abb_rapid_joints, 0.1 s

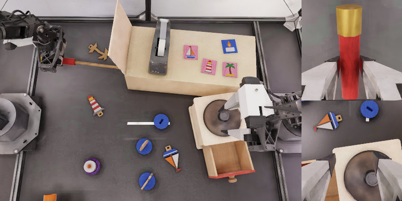R joints 16 -36 40 -12 54 20, -40 -191 252, 0 57 -82, 100 1 1, 44. L joints 53 -4 45 4 50 -124, 218 312 58, 2 4 -100, 100 -9 1, 22. Camera -161 4 795, 30 -1 -95, 0 -100 1
T_ROB_R: MoveAbsJ [15.7,-36.4,39.9,-12.2,54.1,19.9], vmax, fine, tool0;
T_ROB_R: g_MoveTo 44.3;
T_ROB_L: MoveAbsJ [53.3,-4.2,44.8,4.0,50.2,-123.8], vmax, fine, tool0;
T_ROB_L: g_MoveTo 21.9;

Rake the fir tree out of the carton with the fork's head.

T_ROB_R: g_MoveTo 44.2;
T_ROB_L: MoveAbsJ [52.5,-3.8,45.5,4.2,50.6,-124.3], vmax, fine, tool0;
T_ROB_L: g_MoveTo 0.0;
